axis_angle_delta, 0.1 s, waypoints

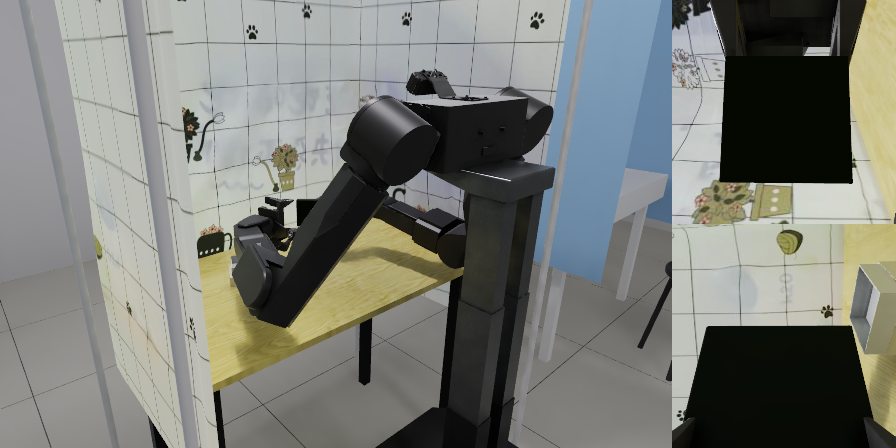R 475 -2 159, 24 97 0, -1 0 -100, 69. L 478 97 161, 26 -97 0, 0 0 -100, 99. Camera -562 792 598, 72 -60 -34, -64 -77 0

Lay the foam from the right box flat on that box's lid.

right position: 0.0 0.3 0.2; rotation: -0.13 -0.95 0.29 1.1; gripper: 6.4
left position: 0.2 -0.2 0.1; rotation: -0.18 -0.93 -0.33 0.2
